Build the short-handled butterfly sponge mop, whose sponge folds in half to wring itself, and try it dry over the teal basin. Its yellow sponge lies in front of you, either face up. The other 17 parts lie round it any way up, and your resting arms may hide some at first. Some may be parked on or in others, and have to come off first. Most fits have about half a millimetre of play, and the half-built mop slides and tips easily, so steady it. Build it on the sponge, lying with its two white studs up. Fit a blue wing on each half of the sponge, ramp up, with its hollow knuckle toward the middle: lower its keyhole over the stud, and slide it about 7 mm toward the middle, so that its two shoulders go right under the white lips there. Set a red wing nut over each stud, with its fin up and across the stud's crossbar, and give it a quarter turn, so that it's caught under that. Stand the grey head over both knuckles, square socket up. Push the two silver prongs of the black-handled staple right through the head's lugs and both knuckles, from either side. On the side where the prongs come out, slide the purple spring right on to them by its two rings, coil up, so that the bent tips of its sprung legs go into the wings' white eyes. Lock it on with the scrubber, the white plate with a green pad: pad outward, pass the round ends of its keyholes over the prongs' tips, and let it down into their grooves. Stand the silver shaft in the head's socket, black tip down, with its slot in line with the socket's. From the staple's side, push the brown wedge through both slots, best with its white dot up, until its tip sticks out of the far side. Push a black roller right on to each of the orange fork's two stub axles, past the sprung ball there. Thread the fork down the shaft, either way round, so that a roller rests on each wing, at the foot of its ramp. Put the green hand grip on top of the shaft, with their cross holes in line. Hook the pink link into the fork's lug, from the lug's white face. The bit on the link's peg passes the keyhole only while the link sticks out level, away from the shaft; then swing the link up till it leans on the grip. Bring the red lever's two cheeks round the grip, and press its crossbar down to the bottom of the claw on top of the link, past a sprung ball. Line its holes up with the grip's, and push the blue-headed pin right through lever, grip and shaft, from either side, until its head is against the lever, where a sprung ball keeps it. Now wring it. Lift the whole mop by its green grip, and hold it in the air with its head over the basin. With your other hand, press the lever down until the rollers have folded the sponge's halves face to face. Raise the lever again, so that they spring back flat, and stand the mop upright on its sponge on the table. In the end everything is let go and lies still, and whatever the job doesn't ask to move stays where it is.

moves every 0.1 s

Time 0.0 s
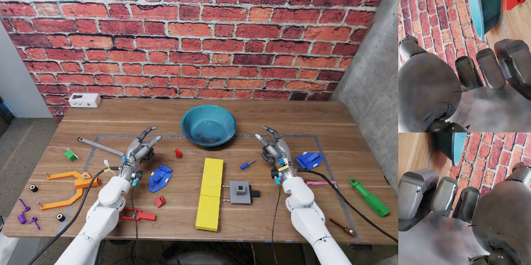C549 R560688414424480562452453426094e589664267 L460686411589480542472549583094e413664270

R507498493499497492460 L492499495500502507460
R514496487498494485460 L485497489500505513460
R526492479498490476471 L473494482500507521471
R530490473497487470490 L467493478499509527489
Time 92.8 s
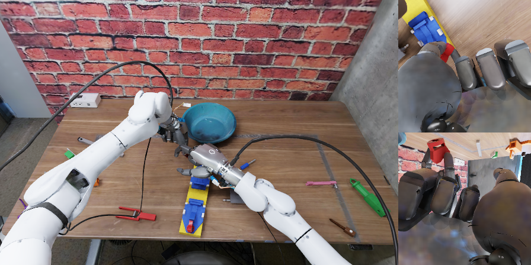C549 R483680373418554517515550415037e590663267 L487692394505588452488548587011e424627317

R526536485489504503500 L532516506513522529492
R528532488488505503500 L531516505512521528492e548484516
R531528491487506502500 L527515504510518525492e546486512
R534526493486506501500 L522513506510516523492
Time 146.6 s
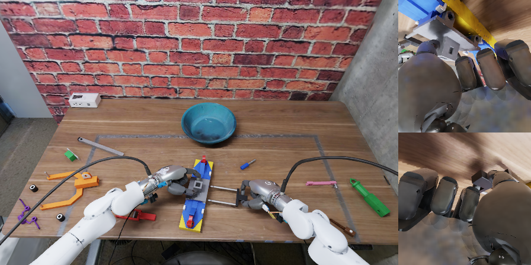C549 R540716359451587509483501401019e614648244 L497709368570570489518498598028e401657268

R497500501
R497500500
R498500500
R497500500
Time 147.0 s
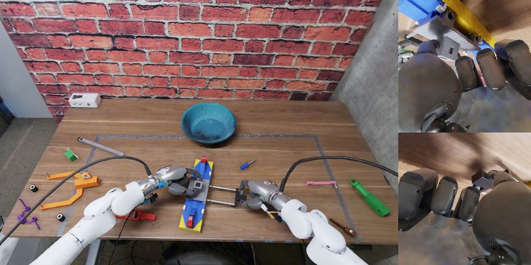C549 R540716359451587509483501401019e613649244 L497709368570570489518498598028e401657268

R497500501
R497500500
R498500500
R498500500
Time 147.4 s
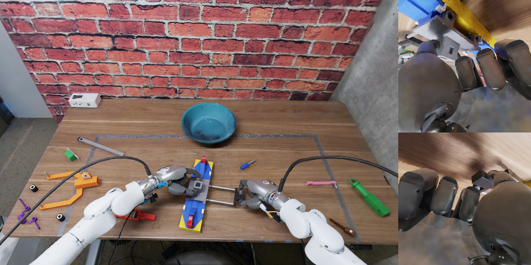C549 R539716360451587509483501401019e613649244 L497709368570570489518498598028e401657268

R497500500
R496500500
R496501500
R496501500
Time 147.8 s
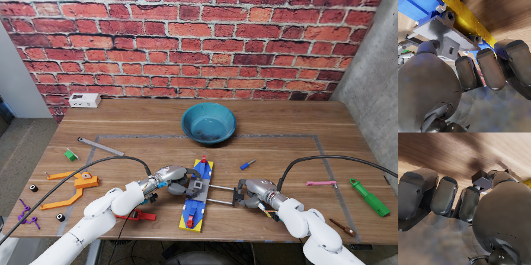C549 R537716360451587510483501401019e612650245 L497709368570570489518498598028e401657268

R496501500
R496501500
R496501500
R496501500
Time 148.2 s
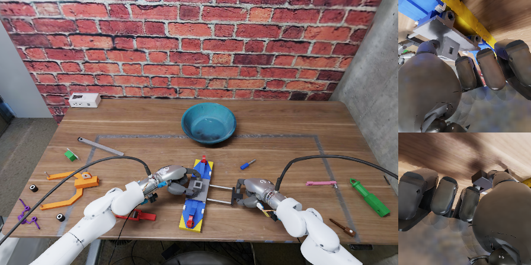C549 R536716361451587510483501401019e611651246 L497709368570570489517498598028e401657268

R496501500
R494501500
R493501500
R491501500
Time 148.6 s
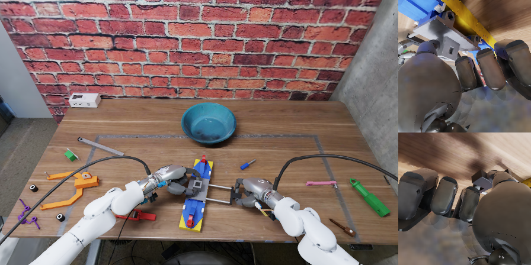C549 R535716361452587510482501402019e611652246 L497709368570570489517498599028e401657268

R492500499
R491500499 L502500498
R489500499 L502500497
R500500500500500500490 L503501497
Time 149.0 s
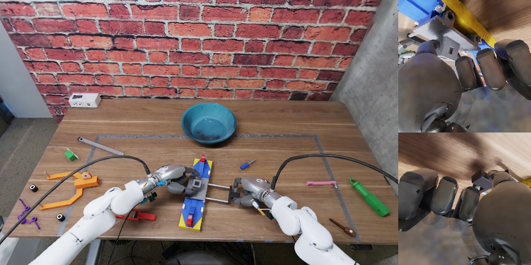C549 R534716362452587510482502402019e610653247 L497709369570571490517498599028e401657268

R500500500 L503501496
L503501496
L502500497
L502500497
L502500497
L502500497
L502500497
L502501497
L502501497
L502500497
L502500497
L502501497
L502501497
L502501497
L502500497
L502500497
L502501498
L502501498
R497500500 L502500498
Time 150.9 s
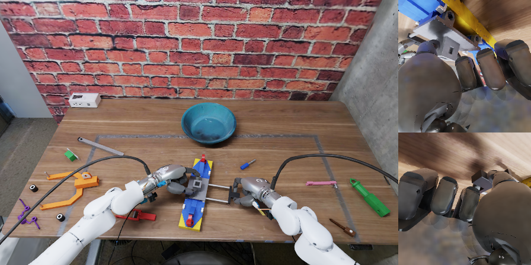C549 R534716362452587510482501402019e609653247 L497709369570571489517498599028e401657268

R494500501 L502500498
R493500501 L502501498
R493499501 L502501498
R492499501 L502500498
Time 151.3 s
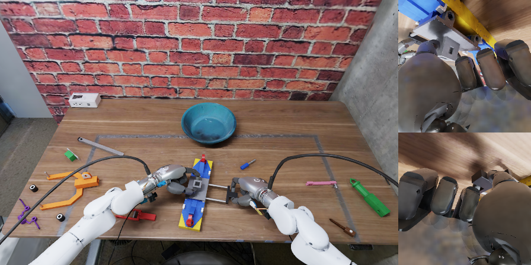C549 R532716362453587510482501402019e608654248 L497709369570571489517498599028e401657268

R492499501 L502500498
R492499501 L502501498
R492499502 L502501498
R492499502 L502500498
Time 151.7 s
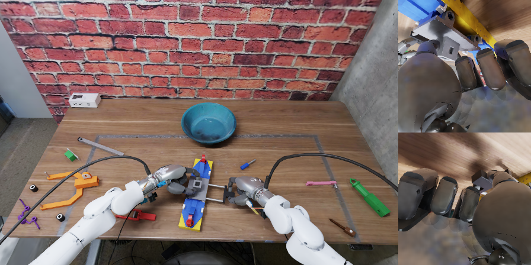C549 R529717363452587510482501402019e607655249 L497709368570571489517498599028e401657268

R492499502 L501500498
R492499501 L501501498
R492499501 L502501498
R492499501 L502500498
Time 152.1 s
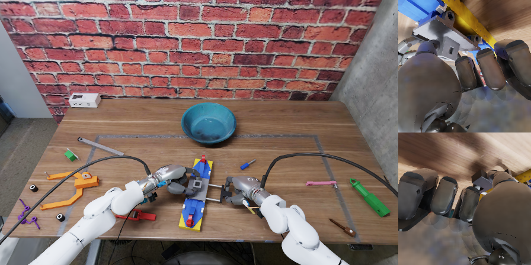C549 R526717363453587510482501402019e605657250 L497709368570571489517498599028e401657268

R492499502 L501500498
R492499502 L501501498
R494499501 L502501498
R495499501 L502500498
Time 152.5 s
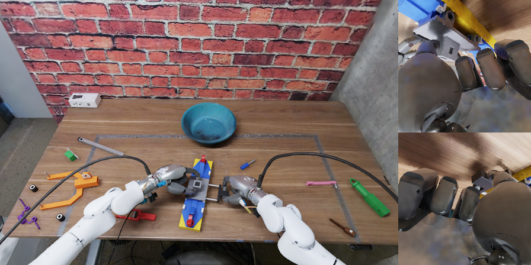C549 R523717364452587510482501402019e604658252 L497709368570571489517498599028e401657268

R495499501 L501500498
R495499501 L501501498
R496499501 L501501498
R496499501 L502500498
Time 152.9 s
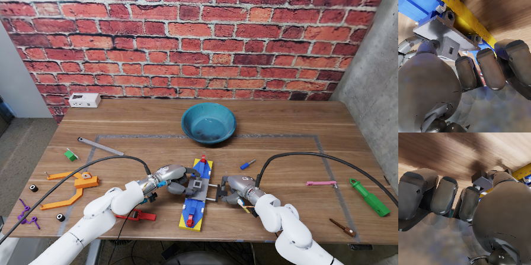C549 R522716364452587510482501402019e603659252 L497709368570571489517498599028e401657268

R494499502 L501500498
R492499502 L501501498
R492499502 L502501498
R492499501 L502501497
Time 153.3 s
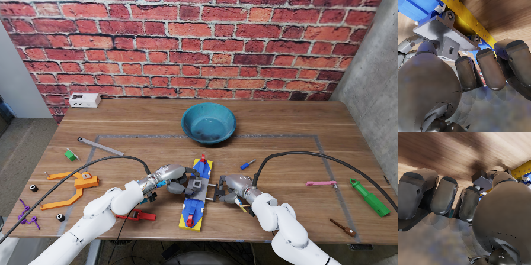C549 R520717365453588510482501402019e602659253 L497709369570571489517498599028e401657268

R492499501 L502500497
R492499501 L503500497
R492499501 L502501497
R492499501 L502501498
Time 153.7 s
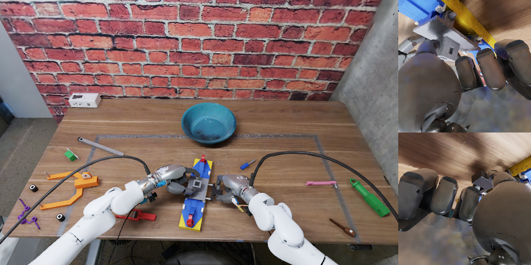C549 R517717365453587510482501402019e600661255 L497709369570571489517498599028e401657268

R492499501 L502501498
R492499501 L502500498
R492499502 L502500498
R492499502 L502501498
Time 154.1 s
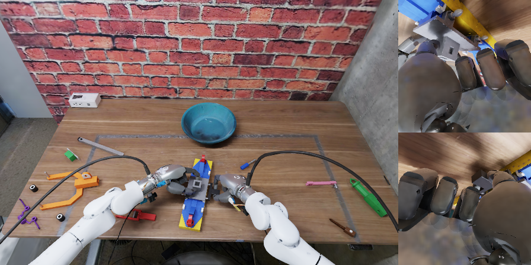C549 R515717366453587510482501402019e598662256 L497709369570571489517498599028e401657268

R492498501 L502501498
R492498501 L502500498
R492498501 L502500498
R494498501 L502501498
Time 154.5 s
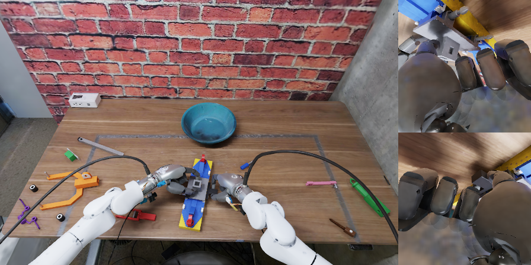C549 R513717366453588510482501402019e597662257 L497709369570571489517498599028e401657268

R496498500 L503501497
R496498499 L503500497
R496498499 L503501497
R496498500 L503501497
R496498500 L503500497
R496498499 L503500497
R496498499 L503501497
R496498499 L503501497
R496498499 L503500497
R499499500501500500490 L503500497
R501499500501501499490 L503501497
L503501497
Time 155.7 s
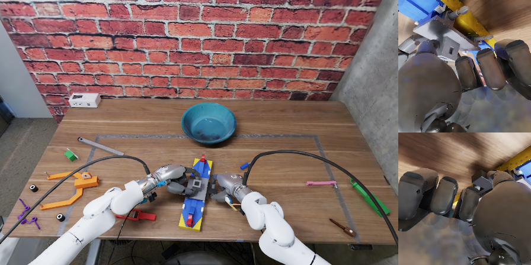C549 R513716366454588510481502402019e596662257 L496709369570571490517498599028e401657268

L503500497
L503500497
L503501497
L503501497
L503501497
L503500497
L503500497
L501500499
L500500500
L500500500500500500517
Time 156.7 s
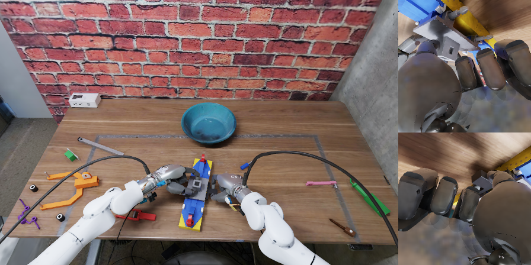C549 R513716366454588511481502402019e596663257 L496709369570571489517498599028e401657268

L500500500500499500517
L501500500500499500515
L500498502
L499496503
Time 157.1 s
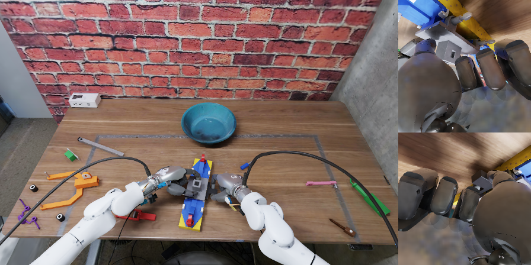C549 R513716366454588511481502402019e596663257 L497710368570571489517499599039e401657267

L499496503
L499496503
L499496503
L499496504
L499496503
L499496503
L499497503
L499498503
L499498503
L499498503
L499498503
L499498503
L499498502
L499499502
hold
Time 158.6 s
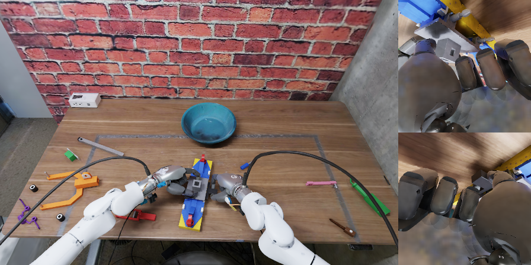C549 R513716366454588511481502402019e596663257 L497710368570571489516498599039e400657267

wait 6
L492491501
L483482502
L466477504500498501510
L454479503499495502510
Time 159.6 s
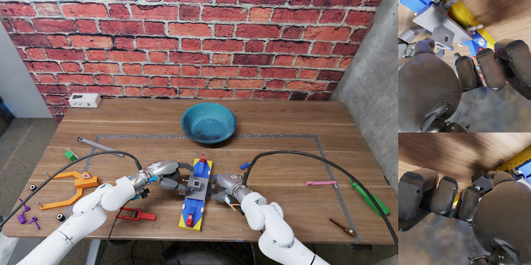C549 R513716366454588511481502402019e596663257 L488702370571570491514499599045e395653265

L443486500499492503506
L438491496499490504500
L434496492498488504500
L432498491498488504500
